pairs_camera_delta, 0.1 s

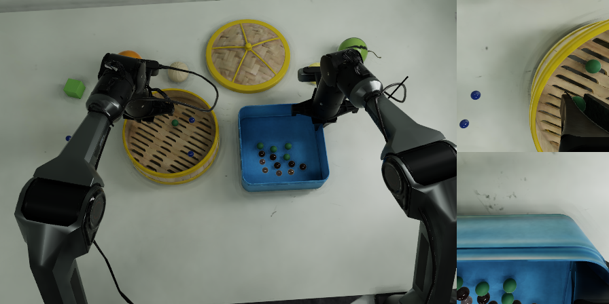R 213 -66 909, 2 43 90, 100 -5 0, 3. L -190 -79 868, -5 26 96, 99 14 1, 15. Camera 855, -1 -35 -94

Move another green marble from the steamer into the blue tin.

R: position x=+0 y=+0 z=+0 rotation rx=+0.0 ry=+0.1 rz=-0.1 grip=-3 | L: position x=+0 y=-8 z=-27 rotation rx=+1.0 ry=+0.2 rz=+0.0 grip=-6
